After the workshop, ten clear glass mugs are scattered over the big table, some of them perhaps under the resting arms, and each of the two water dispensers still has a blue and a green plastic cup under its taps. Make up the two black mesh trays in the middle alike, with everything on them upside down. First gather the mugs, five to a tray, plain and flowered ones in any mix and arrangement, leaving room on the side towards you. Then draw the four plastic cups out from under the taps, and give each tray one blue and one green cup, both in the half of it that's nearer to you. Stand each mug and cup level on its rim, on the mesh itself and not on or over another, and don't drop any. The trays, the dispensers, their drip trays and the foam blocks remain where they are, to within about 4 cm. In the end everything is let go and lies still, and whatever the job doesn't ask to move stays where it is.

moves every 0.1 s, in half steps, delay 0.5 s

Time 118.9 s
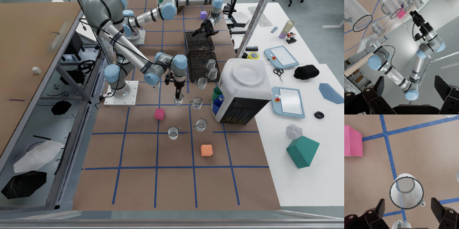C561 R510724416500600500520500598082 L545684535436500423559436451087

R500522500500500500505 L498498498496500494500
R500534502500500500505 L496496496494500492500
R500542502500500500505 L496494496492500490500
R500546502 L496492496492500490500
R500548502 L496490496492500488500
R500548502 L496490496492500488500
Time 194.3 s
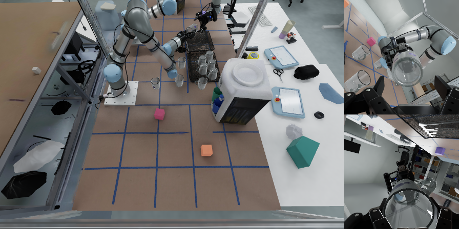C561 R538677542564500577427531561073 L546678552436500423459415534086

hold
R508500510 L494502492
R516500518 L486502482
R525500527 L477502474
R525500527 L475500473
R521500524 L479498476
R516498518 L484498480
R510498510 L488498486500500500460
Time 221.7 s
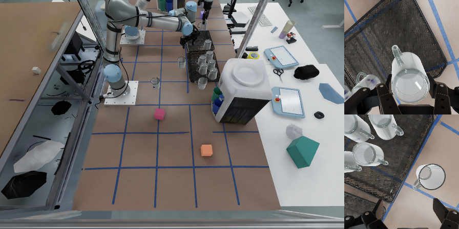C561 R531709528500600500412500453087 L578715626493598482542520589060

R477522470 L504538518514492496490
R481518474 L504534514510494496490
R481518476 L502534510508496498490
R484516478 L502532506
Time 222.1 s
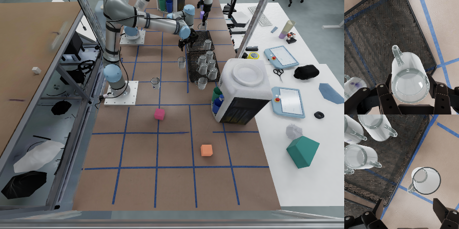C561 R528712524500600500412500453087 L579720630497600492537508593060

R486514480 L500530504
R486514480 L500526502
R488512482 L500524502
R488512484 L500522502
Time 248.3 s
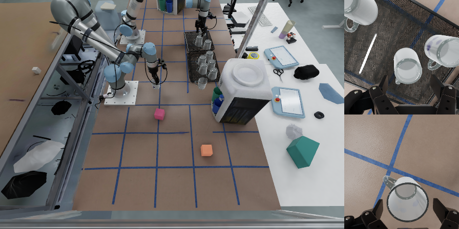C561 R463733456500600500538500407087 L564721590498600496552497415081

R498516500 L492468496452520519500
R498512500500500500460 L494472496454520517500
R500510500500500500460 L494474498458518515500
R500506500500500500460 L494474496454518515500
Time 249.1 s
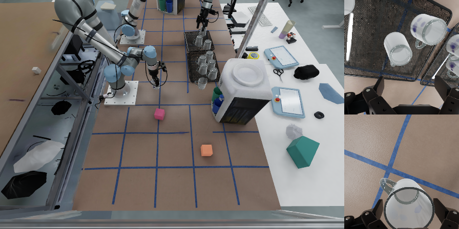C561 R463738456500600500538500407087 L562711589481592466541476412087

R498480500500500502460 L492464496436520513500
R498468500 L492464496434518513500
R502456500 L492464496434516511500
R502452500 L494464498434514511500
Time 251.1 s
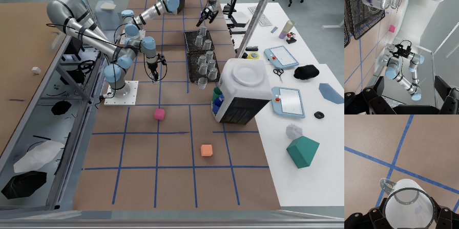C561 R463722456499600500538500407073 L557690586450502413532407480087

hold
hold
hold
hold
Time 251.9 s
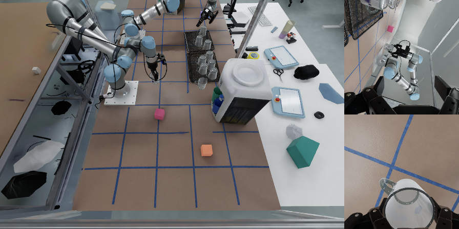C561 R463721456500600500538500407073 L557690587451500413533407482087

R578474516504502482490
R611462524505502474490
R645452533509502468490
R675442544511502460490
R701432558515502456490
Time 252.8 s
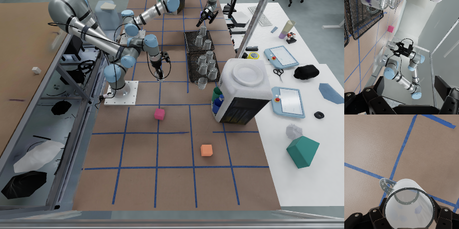C561 R475718458509600502537498407073 L557690587451500413533407481087

R698424610527494453490
R717416637533492447490
R673432614527492457490
R675428634531490453490
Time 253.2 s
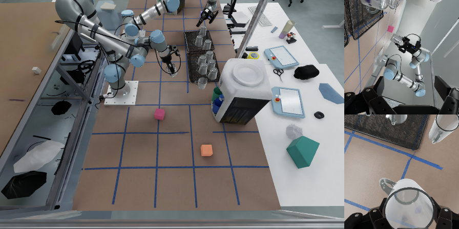C561 R501710466529595509536498407073 L557690587451500413532407481087

R671428652535486453490
R674424680539482449490
R635440649533484459490
R624442667535482457490
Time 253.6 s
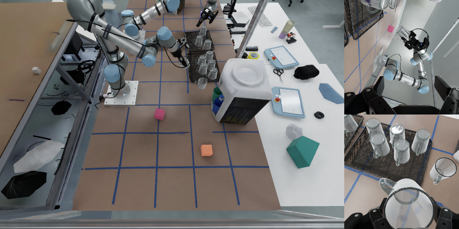C561 R525701478546587519537500407073 L557690587451500413532407481087

R608446680539478457490
R596450702543474455490
R579456720547468453490
R555466727547464455490
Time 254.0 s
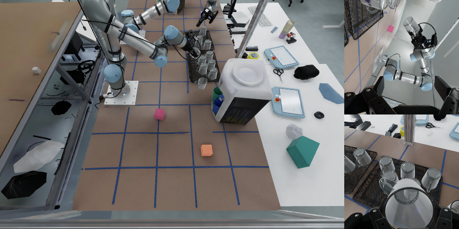C561 R546693495561573533542505410073 L557690587451500413532407481087

R527478725545462457490
R499492716543460459490
R474504703541460463490
R456516685537460467490
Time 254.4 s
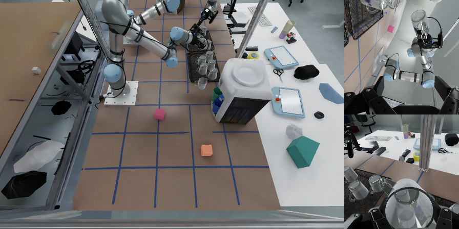C561 R560687516569554548551511415073 L557690587451500413532407481087

R442524665533462471490
R433530645529464473490
R431532624526468477490
R434530601522472482490
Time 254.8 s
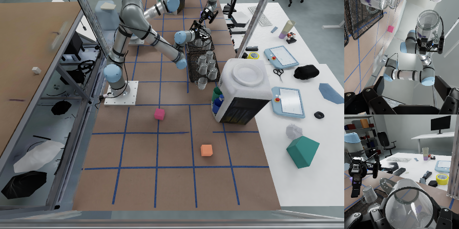C561 R565684543568531567566515426073 L557690587451500413532407481087

R442526579516478486490
R455520557512484490490
R471512537508490494490
R482506522504494496490
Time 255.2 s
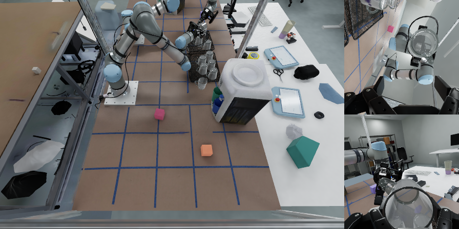C561 R560686563559512580578516440073 L557690587451500413532407481087

R492502512
R496500508
R498498504
R498498504
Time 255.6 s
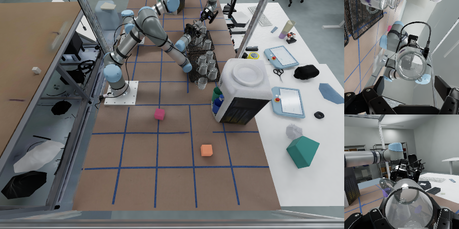C561 R553690573551502586585514449073 L557690587451500413532407481087

hold
hold
hold
hold
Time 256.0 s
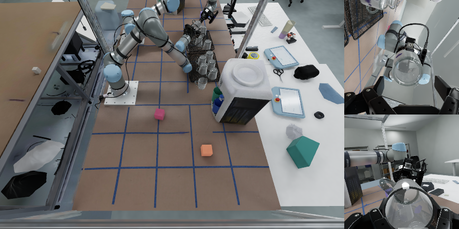C561 R551690575550500587586514451073 L557690587451500413532407481087

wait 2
R506500510 L494502490
R512500520 L490502480
R519500530 L483500470
R519502530 L483500468
R517502526 L485500472
R512502520 L488498478
R508500512 L492498484
R504500508 L494498490
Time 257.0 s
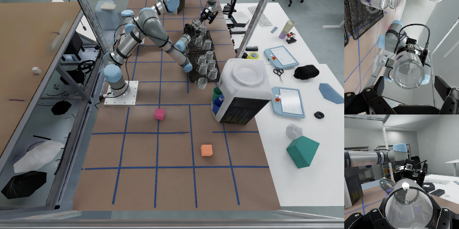C561 R552690577550500587586514451073 L557691586451500413533407481087

R502500504 L496498494
hold
L500498498500500500460
L500498500500500500460
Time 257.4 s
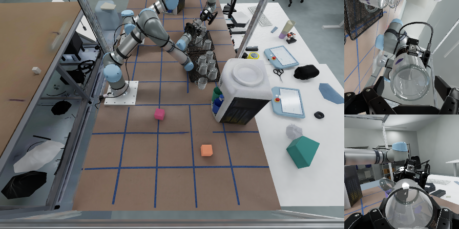C561 R553690580550500587586514451073 L555691583451500413533407481087

L500498500500500500460
hold
L500498500500500500460
L500498500500502500460
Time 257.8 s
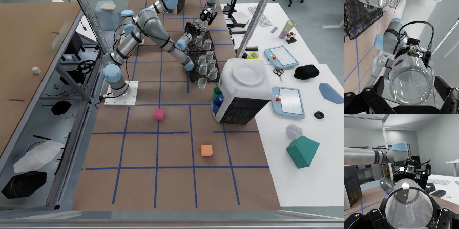C561 R554690581550500587586514451073 L554691582451500413533407481087

R500500498500500500514 L500498500500502500460
R500500498500500500514 L500498500500500500460
R494502488500500500514 L506502510
R488504478500500502514 L512502522
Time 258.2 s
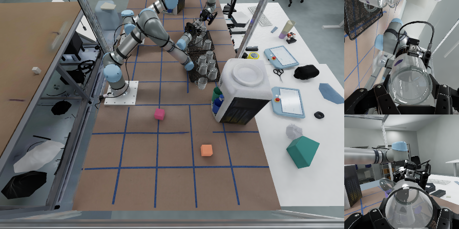C561 R554690581550500587586514451073 L554691582451500413533407481066

R481504468500500502514 L519502532
R479498460 L521508540502500498490
R477496456 L523508544504500496490
R477496456 L521510544506500494490
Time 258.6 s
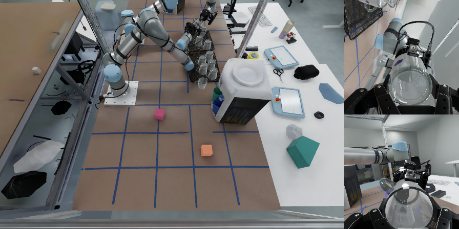C561 R554690581550500587586514451074 L554690582451501413532407481066

R481498454494500504500 L519518544518500486490
R485502454490500508500 L515524544528500477490
R491504452482500512500 L511532542539502469490
R495508452478500516500 L507532542545502461490
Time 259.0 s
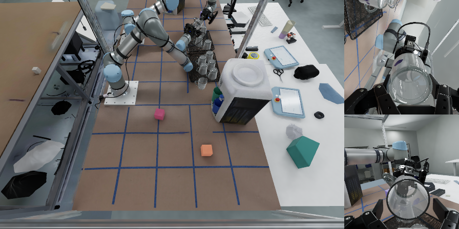C561 R552691578550501587586514451087 L556690585451501413532407481066

R499510452472500521500 L507534542549502459490
R501510450470500523500 L507536542553502457490
R501512450468500523500 L507536542553502457490
R501512450469500525500 L507536542555504457490
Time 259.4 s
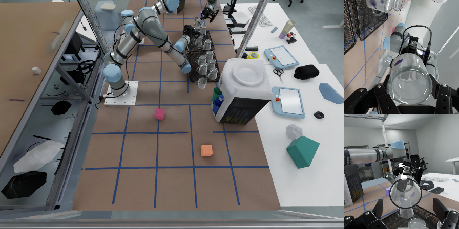C561 R550691572550504587585515450087 L559692590451511414526407474066

R501512450469502525500 L507536542555504457490
R501512450469502525500 L507534542555506457490
R503512450467502525500 L507534540555506457490
R503514450467502525500 L507534542555506457490
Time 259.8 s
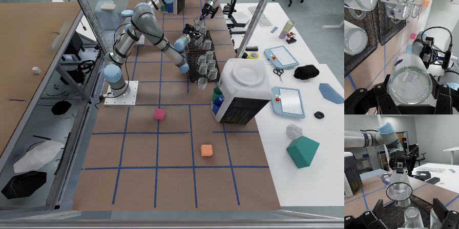C561 R550692567549516586584516449087 L559696594453533418512411457066

R503514450467502525500 L507534542555508457490
R501514448467502525500 L507534542555508459490
R501512448466502523500 L507534542555508459490
R501512448466502523500 L507534540553508461490
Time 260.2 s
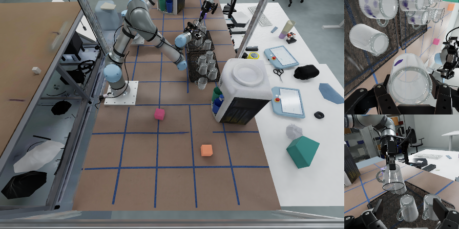C561 R550694561547532582582518446087 L560700599459558430496422438066

R501512448466504523500 L507536540553508463490
R503510450468504523500 L507536540553508463490
R503510450468504523500 L507536538551508465490
R503510450466504523500 L507536536549508467490
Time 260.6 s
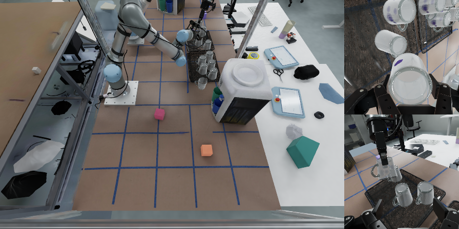C561 R551696556543548576580518443087 L560704604469579447481440422066

R503510448466504523500 L507538534545508469490
R503510448466504523500 L507538532543508473490
R503510448467504525500 L507540528538508477490
R501508450467504525500 L505542524532506481490
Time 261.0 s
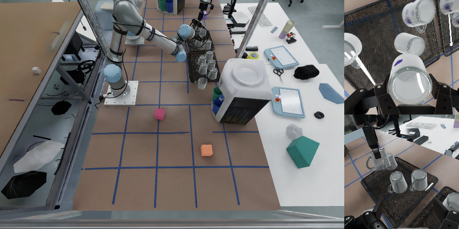C561 R551698550539562568578518439087 L561709609481592467471462412066

R501508450466504523500 L504544520526504483490
R501508450466504523500 L502546514518504488490
R501508450466504523500 L502546508512502492490
R503508450466504523500 L500546504506502494490
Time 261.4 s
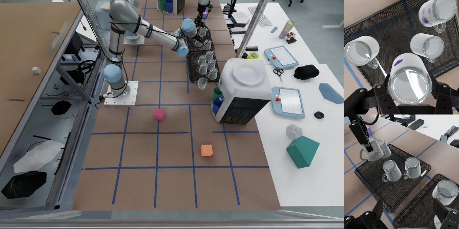C561 R551700543533575558575516436087 L562714613492599486464484408066

R503508452466504521500 L500548502
R503510454468504521500 L500550502
R501510456468504519500 L500548502
R501508462474504517500 L500542502
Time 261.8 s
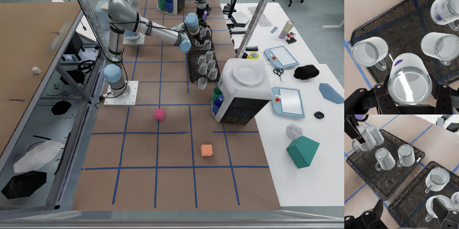C561 R552701538526585546572515432087 L562719615499600498461497408066

R501508466476504515500 L500540502
R501508468478504514500 L500536500
R501508470478504512500 L500534500
R501506472480504512500 L500530500
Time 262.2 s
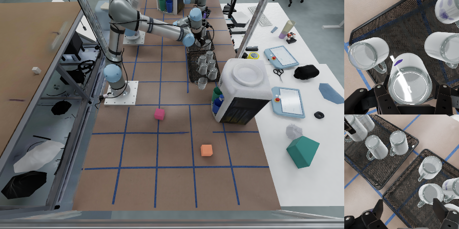C561 R552702532519592533570511429087 L562724615501600499461500408066

R501506474482502510500 L500528500
R502506478484502510500 L500526500
R502504480486502508500 L500522500
R502504482486502508500 L498520502
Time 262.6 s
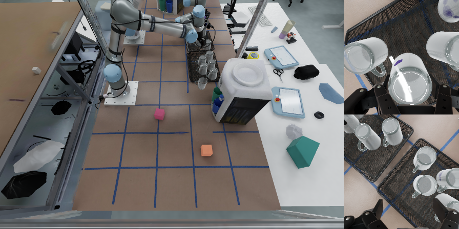C561 R552703527513596523568508427087 L562728616501600499461500408066

R500504484488502508500 L498518502
R500504484488502506500 L498516502
R500504486490502506500 L500514502
R500504488492502506500 L500512502
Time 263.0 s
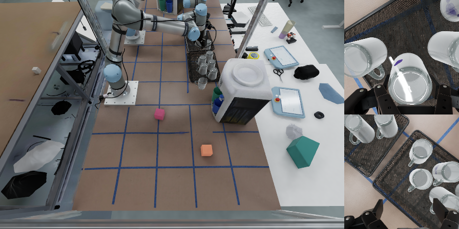C561 R553704524508599514567505426087 L562731615501600499461500408066

R502502488492502504500 L500512502
R502502490494502504500 L500512502
R502502490494502504500 L500512502
R500502492494502504500 L500510500
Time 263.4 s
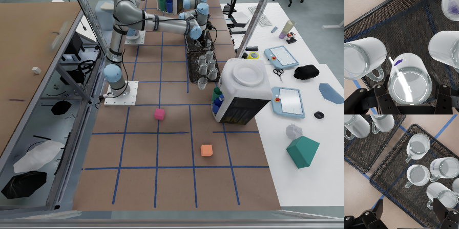C561 R553704522506599510566504425087 L562733615501600499461500408066

R500502492494502504500 L498510500
R500502492494502504500 L498510500
R500502492494502504500 L498510502
R500502492494500502500 L500510502
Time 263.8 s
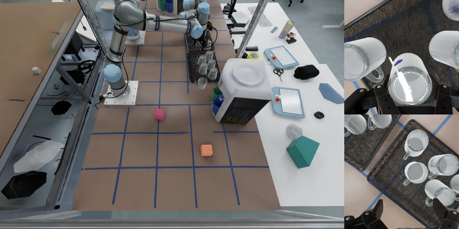C561 R553705521504600506566503425087 L562734615501600499461500408066

R500502492494500502500 L500510502500498500516
R500502492494500502500 L500510502500498500516
R500502492494502504500 L500510502500498500516
R500502494 L500508502500500500516
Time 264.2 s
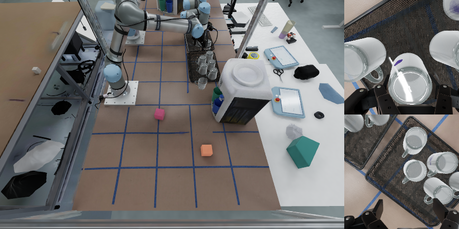C561 R553705520502600504565502424087 L562734615501600499461500408066

R500502496 L500508502500500500513
L498506500
L498506500
L498504500
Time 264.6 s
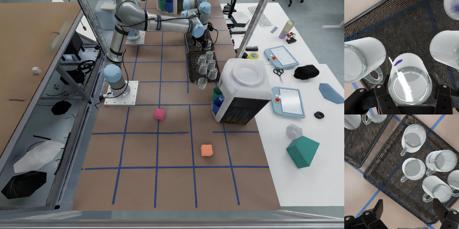C561 R553705519501600501565500424087 L562735615501600499461500408067

hold
hold
hold
hold
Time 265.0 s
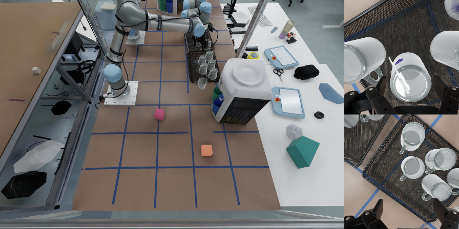C561 R553705518500600500564500424087 L562735615501600499461500408081

hold
R513508462
R537534365
R556564241
R551558257
R536544307
R525556257
R510566220
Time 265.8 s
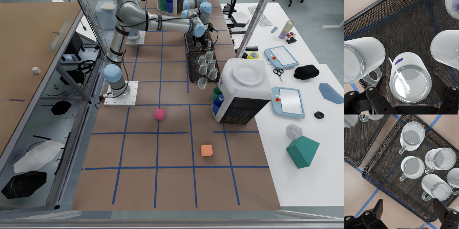C561 R553706517499600500564500423087 L562736615501600499461500408081

R503554262
R494548296
R491528374
R495514432
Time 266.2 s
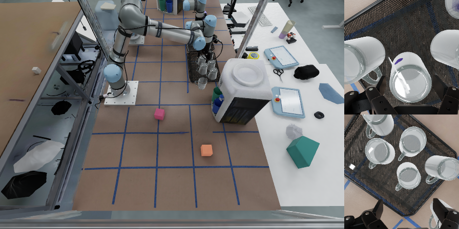C561 R559713490499600500564500423087 L562736615500600499461500408081

R497504474
hold
R500496512
R502494518
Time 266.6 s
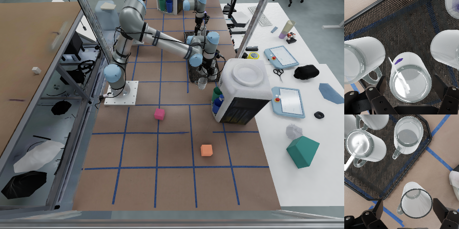C561 R560720459499600500564500423087 L562736615501600499461500408081

R502494518
R502496518
R502496512
R502498506
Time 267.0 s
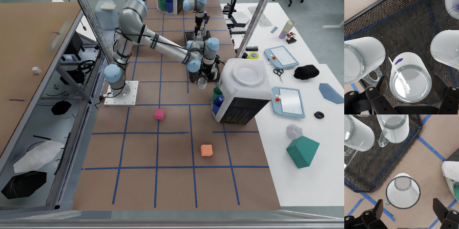C561 R559722451499600500564500423087 L562736615501600499461500408081

hold
hold
R498502496
R498504496
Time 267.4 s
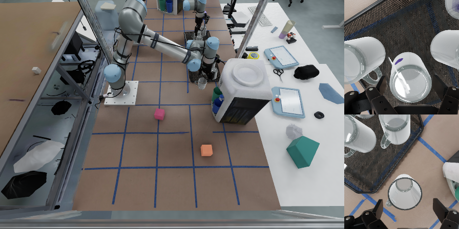C561 R560721453499600500564500423087 L562736615501600499461500408081

R498504496
R498504496
R498502496
hold
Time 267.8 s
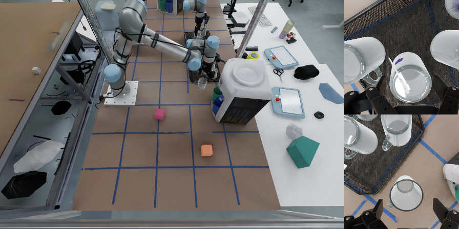C561 R560721454500600500564500423087 L562736616501600499461500408081

hold
hold
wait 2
R502510502 L500492500
R500522502 L500482500
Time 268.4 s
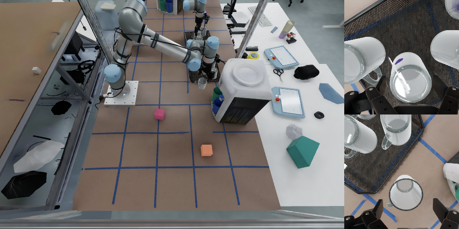C561 R560721453499600500564500423087 L562736616501600499461500408081

R500534502 L500474500
R498542502 L500468500
R498546502 L500464500
R498548502 L500462500
R498550502 L500462500
R498550502 L500462500
R498546502 L500462502
R498542502 L500462502
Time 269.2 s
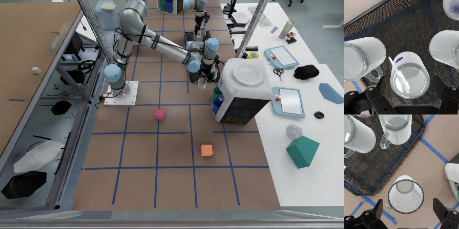C561 R560725453500600500564500423087 L562733615501600499461500408081

R498538502 L502462500500500500505
R498534502 L502462500498500502505
R498526502500500500460 L502462498496498502505
R500518502500500500460 L502462496492496504505
